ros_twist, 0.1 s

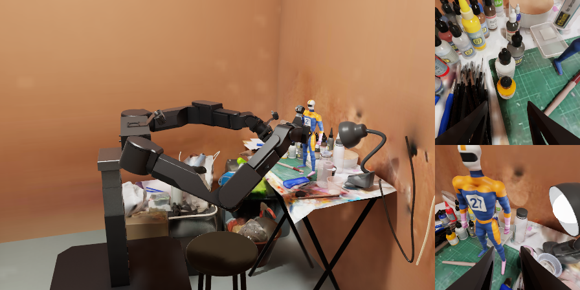R 779 -169 218, 78 58 -23, 60 -80 1, 30. L 751 110 86, 75 -12 -65, -16 -99 0, 47. Base. Camera 88 -1721 771, 19 92 -34, 98 -21 0

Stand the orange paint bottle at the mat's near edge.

right_twist: {linear: {x: 0.000, y: 0.000, z: 0.000}, angular: {x: 0.00, y: 0.00, z: 0.00}}
right_gripper: {position: 0.032}
left_twist: {linear: {x: 0.005, y: 0.019, z: -0.009}, angular: {x: -0.02, y: -0.01, z: 0.19}}
left_gripper: {position: 0.048}
cmd_vel: {linear: {x: 0.000, y: 0.000}, angular: {z: 0.00}}
